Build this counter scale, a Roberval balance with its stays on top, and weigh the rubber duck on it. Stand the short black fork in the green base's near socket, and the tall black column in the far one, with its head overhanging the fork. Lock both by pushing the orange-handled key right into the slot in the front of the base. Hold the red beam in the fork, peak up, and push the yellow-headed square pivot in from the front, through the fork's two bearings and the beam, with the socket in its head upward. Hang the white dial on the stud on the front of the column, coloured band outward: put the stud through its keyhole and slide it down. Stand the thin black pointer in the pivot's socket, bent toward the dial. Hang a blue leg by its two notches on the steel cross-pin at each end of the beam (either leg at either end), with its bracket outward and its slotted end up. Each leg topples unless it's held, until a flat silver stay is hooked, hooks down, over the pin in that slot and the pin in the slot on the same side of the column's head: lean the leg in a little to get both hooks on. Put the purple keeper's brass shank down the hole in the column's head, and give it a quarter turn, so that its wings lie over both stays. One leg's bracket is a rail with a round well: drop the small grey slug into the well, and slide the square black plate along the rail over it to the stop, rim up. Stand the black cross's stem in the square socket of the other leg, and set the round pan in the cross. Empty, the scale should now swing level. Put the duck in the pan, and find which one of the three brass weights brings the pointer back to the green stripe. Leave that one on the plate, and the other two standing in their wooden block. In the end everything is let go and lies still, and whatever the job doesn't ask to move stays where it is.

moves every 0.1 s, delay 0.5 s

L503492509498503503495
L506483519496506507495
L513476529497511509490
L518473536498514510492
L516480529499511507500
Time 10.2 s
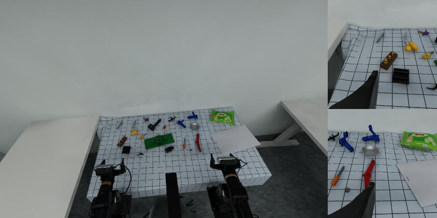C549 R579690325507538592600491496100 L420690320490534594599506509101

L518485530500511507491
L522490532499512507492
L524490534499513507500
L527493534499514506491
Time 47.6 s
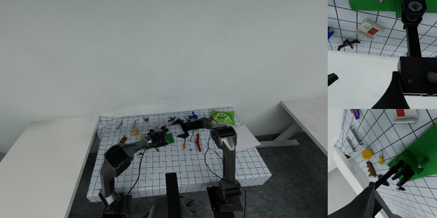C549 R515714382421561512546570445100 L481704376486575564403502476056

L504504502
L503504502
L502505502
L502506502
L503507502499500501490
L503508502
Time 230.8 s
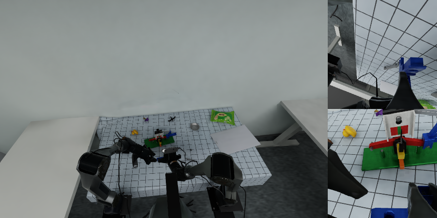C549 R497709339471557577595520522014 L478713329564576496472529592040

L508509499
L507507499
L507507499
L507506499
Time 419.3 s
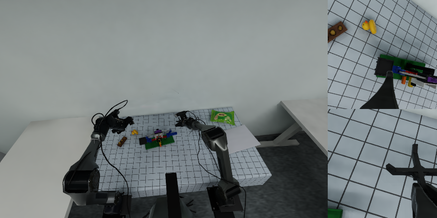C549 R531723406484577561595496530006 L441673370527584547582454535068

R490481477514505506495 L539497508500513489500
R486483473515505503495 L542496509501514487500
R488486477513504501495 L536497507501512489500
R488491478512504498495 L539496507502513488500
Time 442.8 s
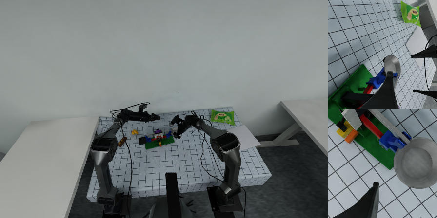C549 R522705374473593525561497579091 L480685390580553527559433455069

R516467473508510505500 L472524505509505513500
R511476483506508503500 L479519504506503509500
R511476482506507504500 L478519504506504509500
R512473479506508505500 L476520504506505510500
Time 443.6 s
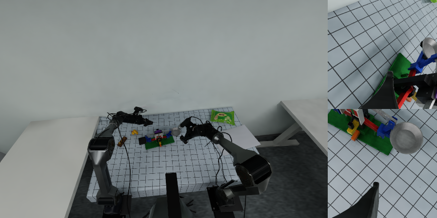C549 R532687358472586542577494564091 L466696391570566529566458438069

R516472470505509505500 L472524504507507512500
R512480478503507504500 L478519504505505509500
R513480478503507504500 L478519503504505509500
R514478475504507505500 L476520503505506510500
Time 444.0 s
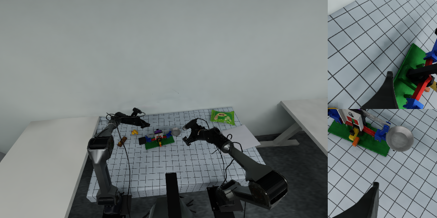C549 R535680353471582550581494558091 L461700391565570528565467432069

R517472470505509506500 L472522504506508512500
R513480478503507505500 L478516504505505509500
R509490488501504502500 L475519505505507511500
R505498495 L470523507506509513500
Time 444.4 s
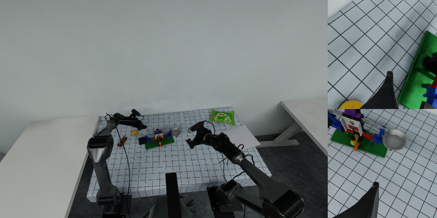C549 R540672345470577556586496551091 L455706392561574528563477426069

R503500498 L473520506506508511500
R503500498 L471520507506509511500
R503500498 L471519507506509511500
R502500499 L472519507505509511500
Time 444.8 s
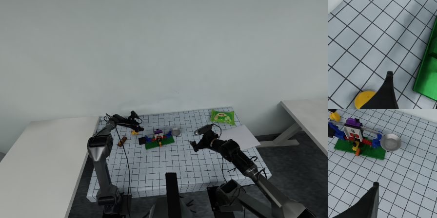C549 R543665338470572562590500544091 L448712392556579526558486420069

L479513506504506508500
L482510506504505507500
L483508506504505507500
L483508507504505507500
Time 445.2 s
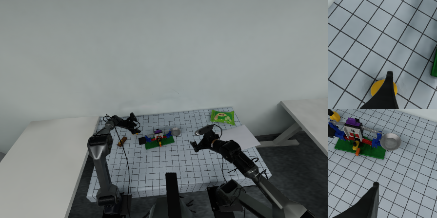C549 R544665338470573562590500544091 L441720392549584524550495414069

L484508506503504506500
L485507506503503505500
L486506505502503504500
L487505506502503504500
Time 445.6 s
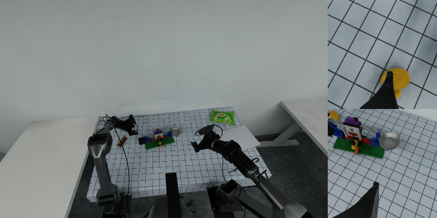C549 R544665338471573562590499544091 L436724392545586523543501410069

L487505505502503505500
L489504505502502504500
L491503504502501503500
L493501504502500502500
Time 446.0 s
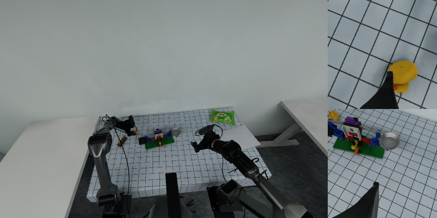C549 R544665338471573562590499544091 L433727392543588522539504408069

L493500504
L494500504
L494500504
L495500503
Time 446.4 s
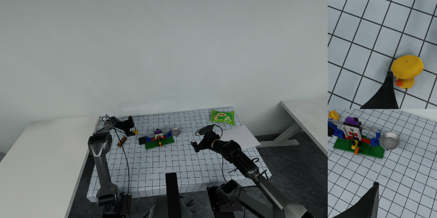C549 R544665338471573562590499544091 L431729393541589521536505407069

L497500502
L499500501
hold
hold
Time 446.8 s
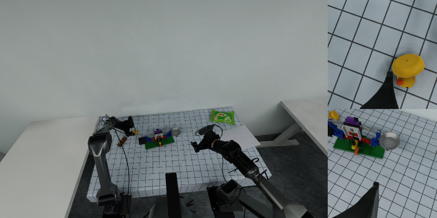C549 R544665338471573562590499544091 L430729393540589522536506407069

hold
L500499500500497498500
L500499500500494496500
L500500499500491494500
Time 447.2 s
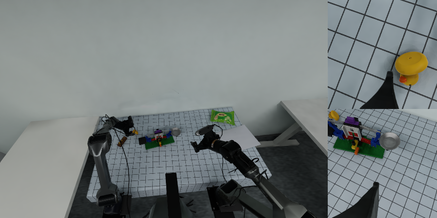C549 R544665338471573562590499544091 L429729393540589522536507407069

L500500498500489493500
L501499497500487492500
L501497498501486492500
L501495499501490494500
L501495500501495496500
L502495500501498498500
L503496498
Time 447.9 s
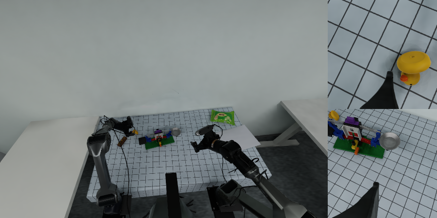C549 R544665338471573562590499544091 L429730393542586528548504412069

L503496498
L502496498
L502497499
L501498499
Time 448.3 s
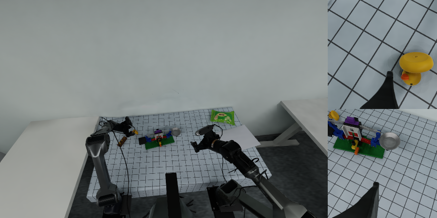C549 R544665338471573562590499544091 L428730394543585531553504416069

hold
hold
hold
hold
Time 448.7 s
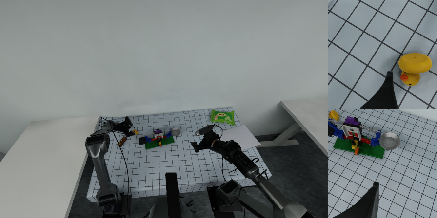C549 R544665338471573562590499544091 L429729394543584532554504416069

L504507502498500499500
L507512505
L509514506497500498500
L509515506497500498500
L510514505
L510512504
L509510504
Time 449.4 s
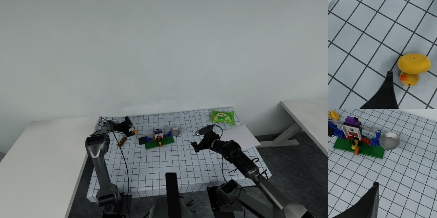C549 R544665338471573562590499544091 L429729394544584532554504416069

L508509505
L507510506
L506510506
L505508505
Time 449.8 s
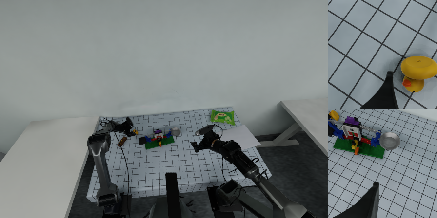C549 R544665338471573562590499544091 L430734395545584530554501416069

L504506504500500500485
L504504503500500500485
L503503503500500500492
L503503503
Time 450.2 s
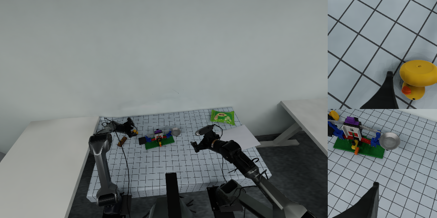C549 R544665338471573562590499544091 L432736396545584530554500416069

L503503503
L503503502
L502502501500500500493
L500501501500500500493
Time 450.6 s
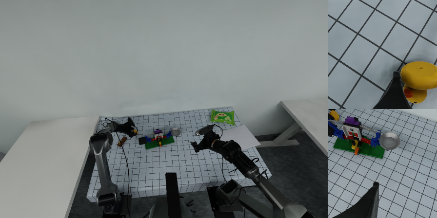C549 R544665338471573562590499544091 L432736396545584530554500416054

hold
hold
hold
hold
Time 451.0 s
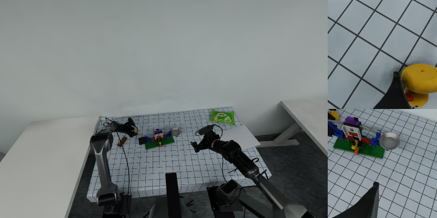C549 R544665338471573562590499544091 L433737396545584529554500416050

L500500500500500500460
L500500500500500500460
L500500500500500500460
L500500500500500500460
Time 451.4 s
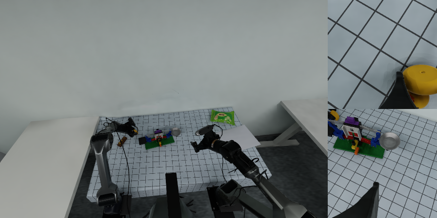C549 R544665338471573562590499544091 L433737397545584530554501416048

L500500500500500500460
hold
hold
hold
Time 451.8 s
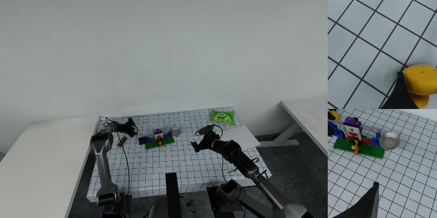C549 R544665338471573562590499544091 L433737397545584530554501416046

hold
L503488503
L505477506502501500490
L513466512505502501490
L519458516507504501490
L528452520509505502490
L533450521510505502490
L539449519510505501490
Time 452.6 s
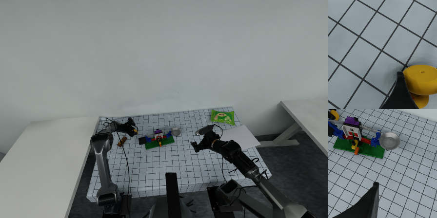C549 R544665338471573562590499544091 L433735398545584531555501417046

L543449518510505501490
L546451514509505500490
L549452510509506500490
L552456505507506500490
